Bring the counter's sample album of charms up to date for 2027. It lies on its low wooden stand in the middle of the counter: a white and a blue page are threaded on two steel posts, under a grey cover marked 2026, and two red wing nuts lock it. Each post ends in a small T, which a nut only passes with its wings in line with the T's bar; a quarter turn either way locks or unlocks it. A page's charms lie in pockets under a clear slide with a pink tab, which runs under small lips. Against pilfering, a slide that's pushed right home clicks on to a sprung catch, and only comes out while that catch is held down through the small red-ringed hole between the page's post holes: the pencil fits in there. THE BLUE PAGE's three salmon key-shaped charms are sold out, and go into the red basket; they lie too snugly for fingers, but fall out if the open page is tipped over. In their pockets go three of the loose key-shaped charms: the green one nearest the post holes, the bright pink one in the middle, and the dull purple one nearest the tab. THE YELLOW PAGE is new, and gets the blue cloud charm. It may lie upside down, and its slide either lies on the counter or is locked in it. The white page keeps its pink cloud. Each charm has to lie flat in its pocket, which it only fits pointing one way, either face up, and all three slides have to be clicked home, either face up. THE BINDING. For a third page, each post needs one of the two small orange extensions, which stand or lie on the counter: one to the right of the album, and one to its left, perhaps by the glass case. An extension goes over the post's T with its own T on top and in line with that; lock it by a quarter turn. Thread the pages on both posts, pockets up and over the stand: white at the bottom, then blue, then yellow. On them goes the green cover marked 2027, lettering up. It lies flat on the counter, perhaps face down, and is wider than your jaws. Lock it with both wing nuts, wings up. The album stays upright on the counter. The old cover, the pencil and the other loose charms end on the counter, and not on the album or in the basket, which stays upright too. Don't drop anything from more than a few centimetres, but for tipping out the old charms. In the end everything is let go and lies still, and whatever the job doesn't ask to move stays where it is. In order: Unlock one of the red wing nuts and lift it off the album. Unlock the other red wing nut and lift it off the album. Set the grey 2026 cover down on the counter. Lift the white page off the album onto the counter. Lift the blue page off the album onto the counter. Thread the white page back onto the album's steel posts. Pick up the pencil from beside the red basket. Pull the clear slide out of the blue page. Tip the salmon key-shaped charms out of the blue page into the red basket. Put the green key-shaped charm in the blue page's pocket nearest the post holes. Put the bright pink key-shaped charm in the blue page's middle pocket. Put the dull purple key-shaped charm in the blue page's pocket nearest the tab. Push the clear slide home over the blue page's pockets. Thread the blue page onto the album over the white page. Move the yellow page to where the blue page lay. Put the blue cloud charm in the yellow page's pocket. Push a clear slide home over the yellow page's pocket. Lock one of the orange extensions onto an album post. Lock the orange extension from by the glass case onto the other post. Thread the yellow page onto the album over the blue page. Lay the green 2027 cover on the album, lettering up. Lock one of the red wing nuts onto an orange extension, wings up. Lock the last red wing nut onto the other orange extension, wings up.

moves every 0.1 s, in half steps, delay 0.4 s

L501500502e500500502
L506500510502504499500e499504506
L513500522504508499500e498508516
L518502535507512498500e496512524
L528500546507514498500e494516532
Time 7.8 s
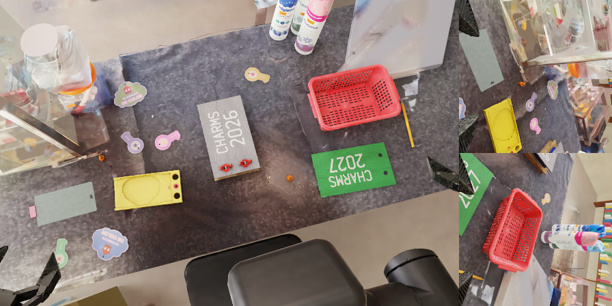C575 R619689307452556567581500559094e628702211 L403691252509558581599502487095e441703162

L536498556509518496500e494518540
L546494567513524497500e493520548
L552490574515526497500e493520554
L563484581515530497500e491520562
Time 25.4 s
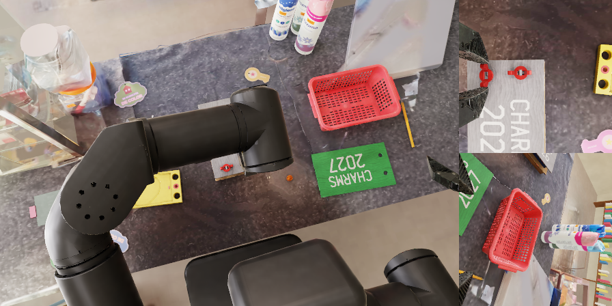C575 R619689307452556567581500559094e628702211 L514715302499600501476499597034e461614267

L504498493
L506500493
L506500493
L506500493
L506500493
L506500493
L506500493
L503500495
L503500497
hold
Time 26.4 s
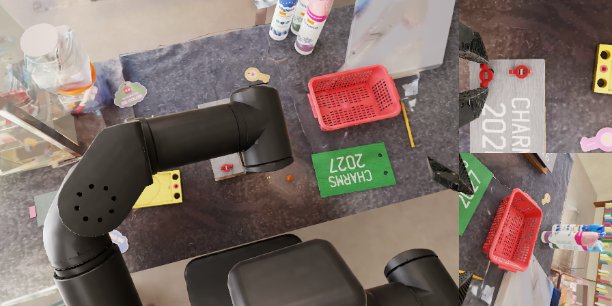C575 R619689307452556567581500559094e628702211 L514714302499600501476499597034e461613266

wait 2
L500482498
L499462498
L482466500
L466484496
L435488486
L410484482e428470458
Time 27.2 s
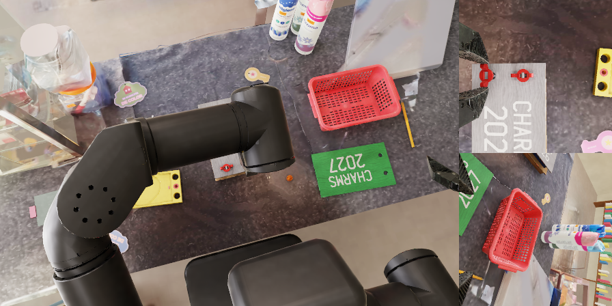C575 R619689307452556567581500559094e628702211 L515712301500600499476501597034e460612266

L398494481e419474452
L394506480
L416534480
L438556483
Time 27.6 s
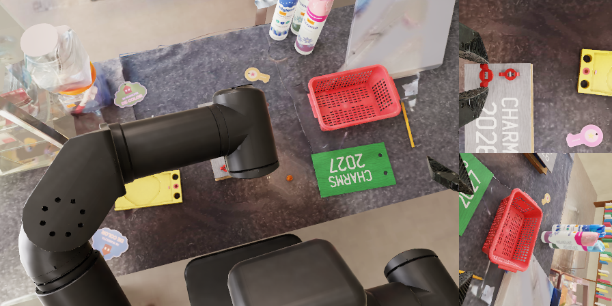C575 R619689307452556567581500559094e628702211 L506707299501600500476500597034e452609262

L461574484
L472580487
L486578490
L492572492e502532517
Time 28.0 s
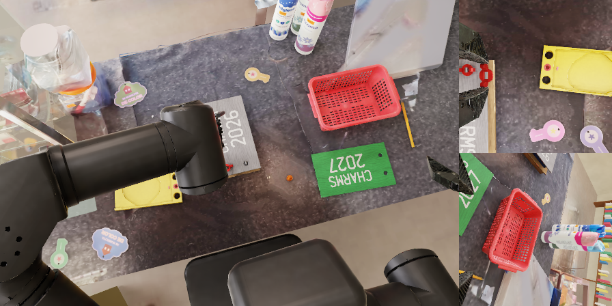C575 R619689307452556567581500559094e628702211 L488711297500600501476499597034e438608254

L498558493e506524516
L495546495
L497526497
L499510498
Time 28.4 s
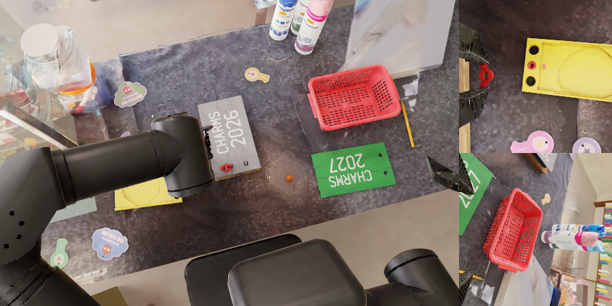C575 R619689307452556567581500559094e628702211 L483725295500600501476499597034e434616256

hold
hold
L498500500500498500514
L498500500500498500511
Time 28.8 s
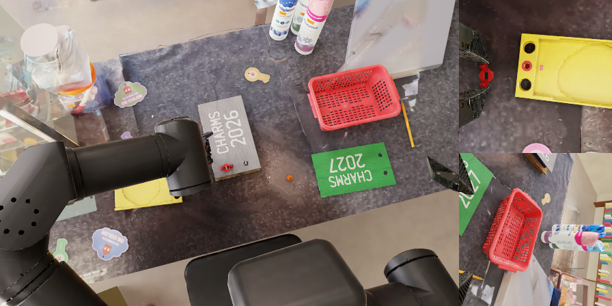C575 R619689307452556567581500559094e628702211 L483733295500600500476500597034e434620258

L498500501500500500508
L500500502
hold
hold
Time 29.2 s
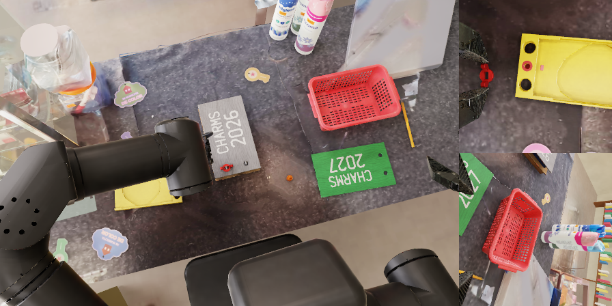C575 R619689307452556567581500559094e628702211 L483733295500600500476500597038e434620258

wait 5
L500474500
L500446500
L507414504502518500500
L513396505502534500500
L523412508504552501500
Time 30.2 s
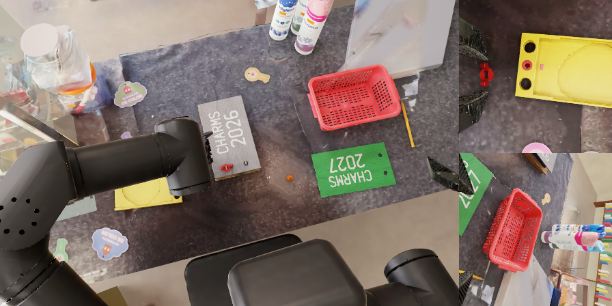C575 R619689307452556567581500559094e628702211 L483732295500600500476500597043e434618257

L529438509504566501500
L527470500500570500500
L524486502500570500500
L525498500500570502500e507486496
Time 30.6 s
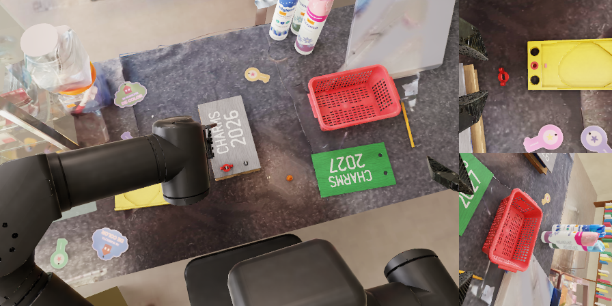C575 R619689307452556567581500559094e628702211 L485716295500600499494501600043e434609253

L527500500500570502500e512492503
L526502504500570502500
L527504507500570500500
L528504505500566500500
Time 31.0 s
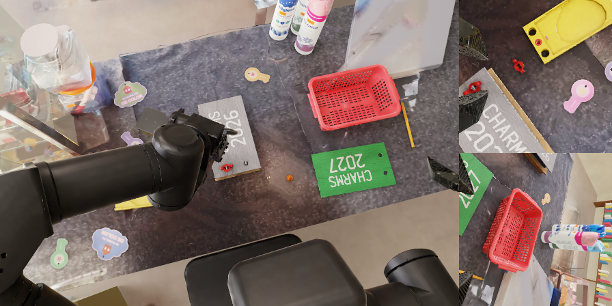C575 R619689307452556567581500559094e628702211 L492709296501600500545499589043e435604249

L526498504498562500500
L522492503498546500500
L517490506500530500500e518496509
L509494504500516500500e516490504
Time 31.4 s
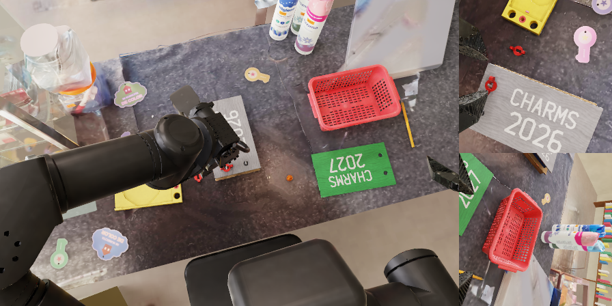C575 R619689307452556567581500559094e628702211 L498709297500600501585500553043e437605251

L501498504
hold
hold
hold
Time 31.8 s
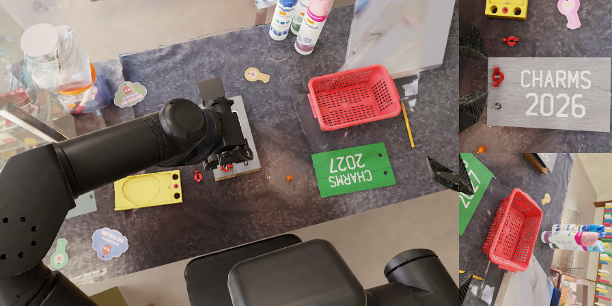C575 R619689307452556567581500559094e628702211 L502708297500600499597500525043e439607254

L500518500
L500536500502498499500
L501542496
L499538494
L501530496
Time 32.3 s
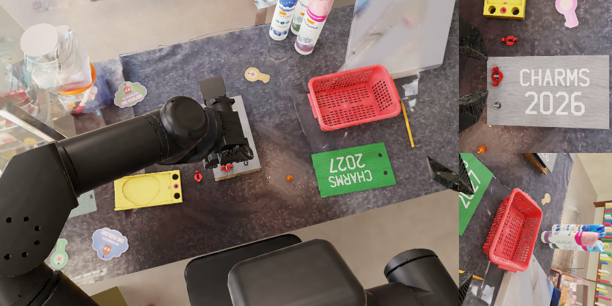C575 R619689307452556567581500559094e628702211 L502708298500600500597500524043e440606254

L501526496
L501514496e510496502
L499506496e508492500
hold
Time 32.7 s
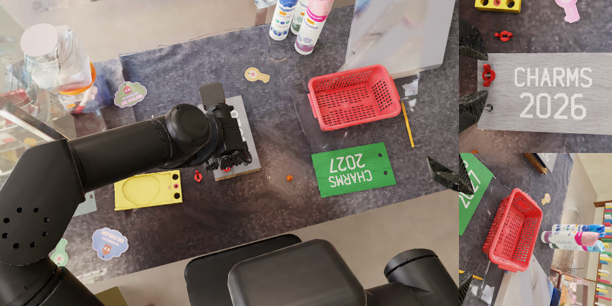C575 R619689307452556567581500559094e628702211 L503715298501600501597499525043e441608256

hold
hold
hold
hold
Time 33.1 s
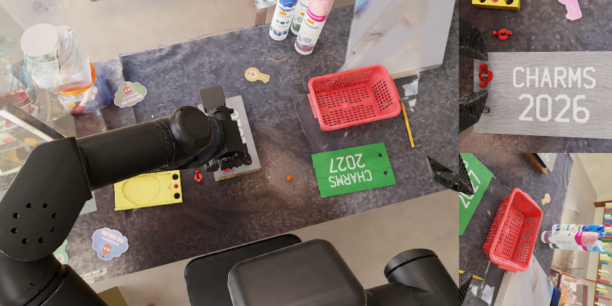C575 R619689307452556567581500559094e628702211 L502718298500600501597499525043e442609257

L500500498500500500480
L500500500500500500480
L500500500500500500485
L500500500500500500490
L500500502500500500490
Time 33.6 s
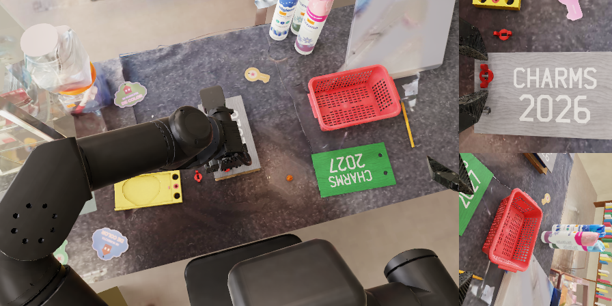C575 R619689307452556567581500559094e628702211 L503718298500600501597499525041e442609257

L500500502500500500490
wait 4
L500500500500486500490
L500500500500470500490
L498500500500464500490
L498498500500462500490
L498498500501462502490
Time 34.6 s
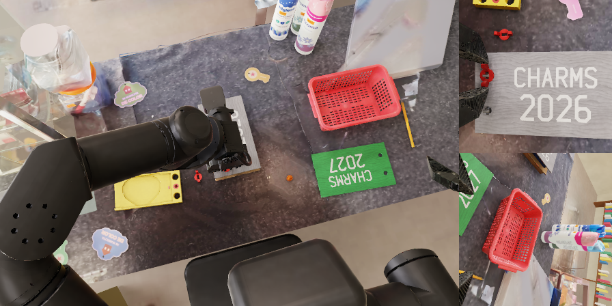C575 R619689307452556567581500559094e628702211 L503718298501600501596499527033e442608257

L498498500501462502490
L500498500502462500490
L500498500502462500490
L500498500500462500490
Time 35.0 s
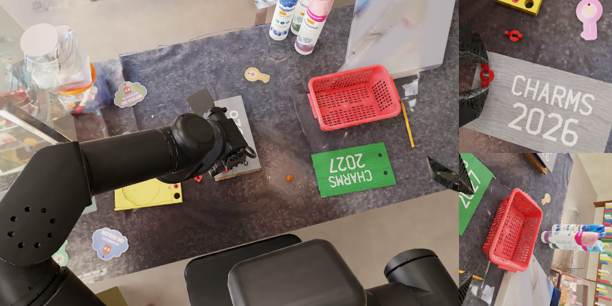C575 R619689307452556567581500559094e628702211 L503718298501600500585499552033e442607256

L500498500500462500490e501510506
L501498502502460500490e502512509
L501500502502460500490
L501498502502462500490
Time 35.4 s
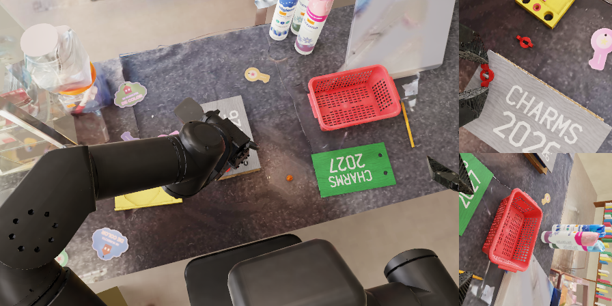C575 R619689307452556567581500559094e628702211 L502718298500600500566500575033e444606256

L501498502500462500490
L501498502500460500490
L501498504502460500490
L501498504502462500490
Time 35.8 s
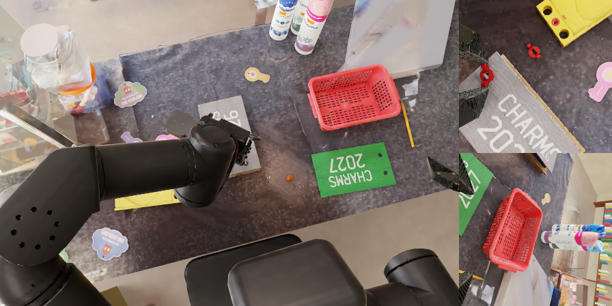C575 R619689307452556567581500559094e628702211 L502718297500600500541500591033e445607258

L501498504502462500490
L501498504500460500490e502532519
L501498504500460500490e504532517
L501500504500466500490
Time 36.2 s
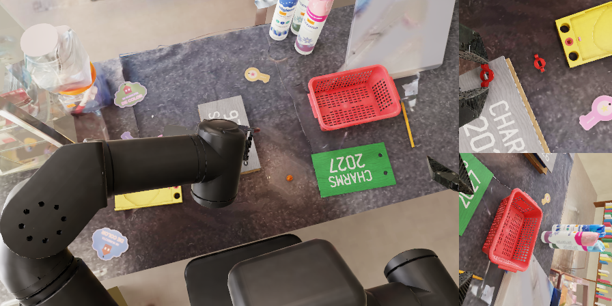C575 R619689307452556567581500559094e628702211 L502718297500600500513500599033e447610260

L500498502500474500490
L500498502500486500490
hold
hold
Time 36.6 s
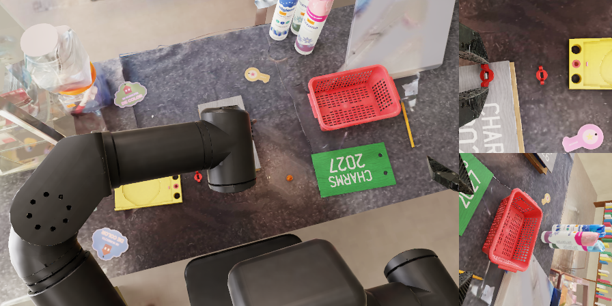C575 R619689307452556567581500559094e628702211 L502718297499600500484500599033e448614263

hold
hold
L502498500
hold
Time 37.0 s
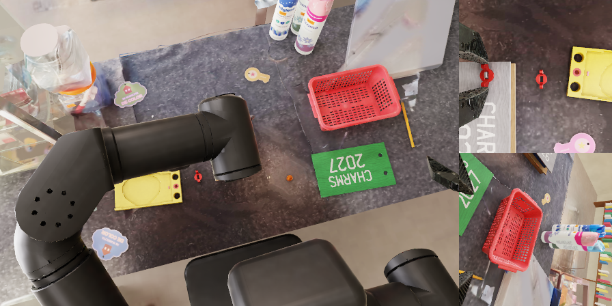C575 R619689307452556567581500559094e628702211 L502718298499600500475500597033e449616264

L502496499
L502494499
L502490500e506480493
L500486500e506476491
L500486502
L500490500
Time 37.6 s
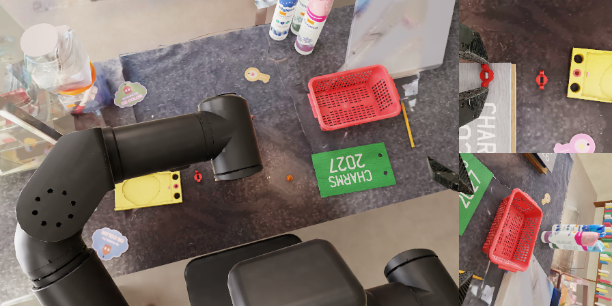C575 R619689307452556567581500559094e628702211 L503717298499600500475500597033e449615264

L500494498
hold
hold
hold
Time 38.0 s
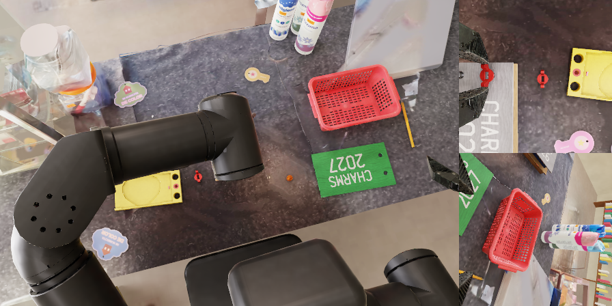C575 R619689307452556567581500559094e628702211 L503715298499600500475500597033e450612263

L498480500
L498460500
L487472513
L476494521
L446510534
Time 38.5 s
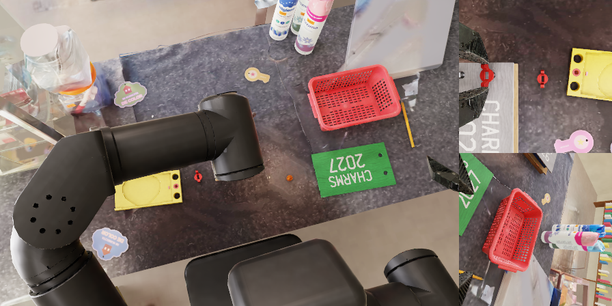C575 R619689307452556567581500559094e628702211 L503714298499600500475500597033e450612262

L422516549e461504484
L418522548e463506485
L426522544
L447546532
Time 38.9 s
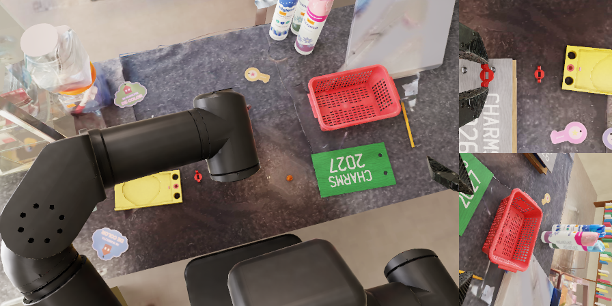C575 R619689307452556567581500559094e628702211 L499710301499600501476499597033e448610260

L464570520
L480578507
L489574502
L496562499
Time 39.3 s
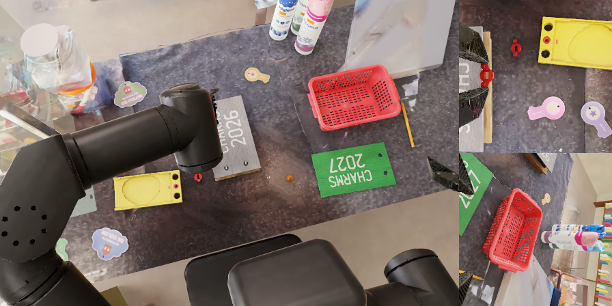C575 R619689307452556567581500559094e628702211 L485714310499600501476499597033e441612258

L499550498
L498526500
L498510501
L499502504
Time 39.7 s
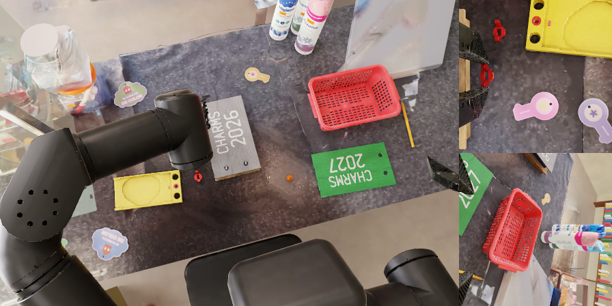C575 R619689307452556567581500559094e628702211 L481728312499600501475499597033e440619261

hold
L500502502500500500514
L500502502500500500511
L500502500500500500509
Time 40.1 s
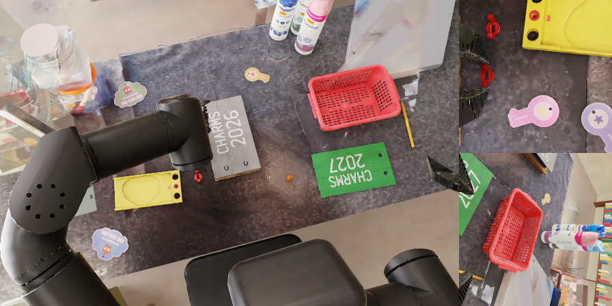C575 R619689307452556567581500559094e628702211 L481732312499600500475500597033e440622262

hold
hold
hold
hold
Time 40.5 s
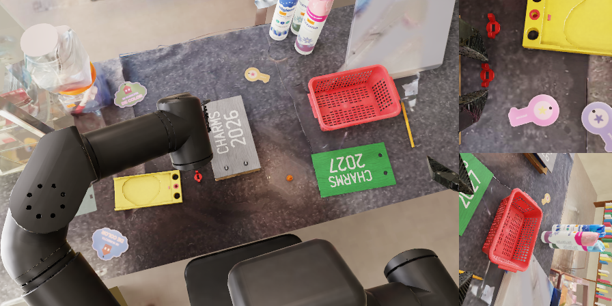C575 R619689307452556567581500559094e628702211 L481732312499600500475500597042e440622262

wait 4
L498474500
L500446500
L502414500511480490472
L507398498517460480472
L507394498522448470479
L509398496525444467492
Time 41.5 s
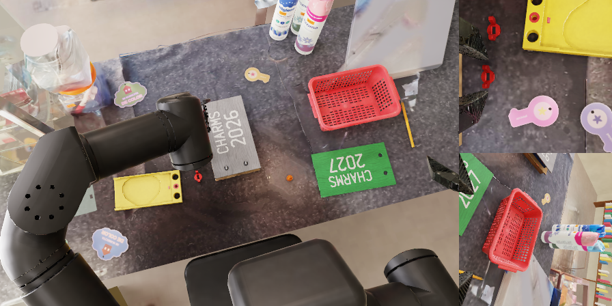C575 R619689307452556567581500559094e628702211 L481730312499600499475500597043e438621261

L506418493522442462500
L506434493518442459500
L502452490515442456500e423526403
L501462488511446455500
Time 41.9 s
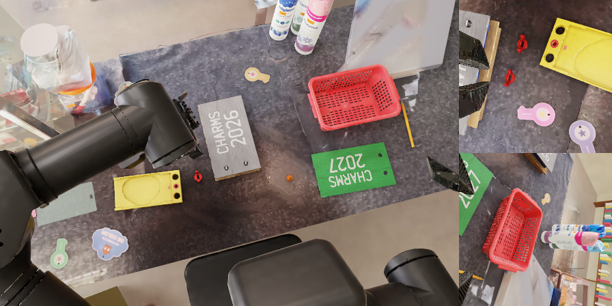C575 R619689307452556567581500559094e628702211 L482711310513598514446496584018e427617251

L500476482507448452500
L504482483506450448500
L507498479502454443500
L507504479500456440500
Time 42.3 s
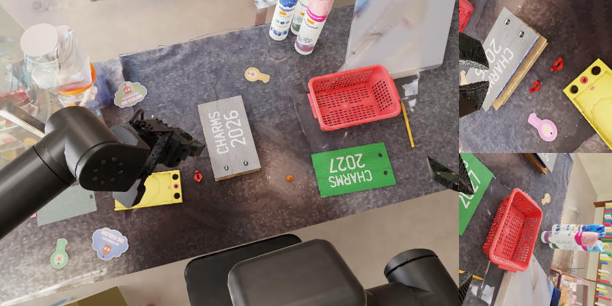C575 R619689307452556567581500559094e628702211 L484698309532588536416509553017e411622232

L508514477496460439500
L510522478495464437500
L508536477493468435500
L506548477489470434500
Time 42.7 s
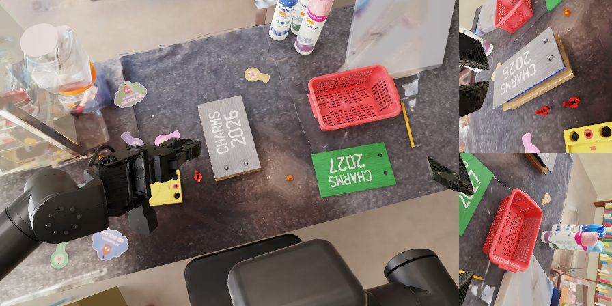C575 R619689307452556567581500559094e628702211 L485694308547570554412542522017e400636211

L506570477487474433500
L508584477488478431500
L503596478485484443500
L502598482486488455500
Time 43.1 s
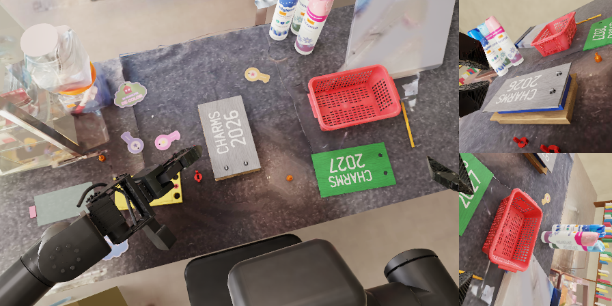C575 R619689307452556567581500559094e628702211 L487697305559545567439579501017e398647195

L500578490494494476500
L500564492495500495500
L499530498
L500510500
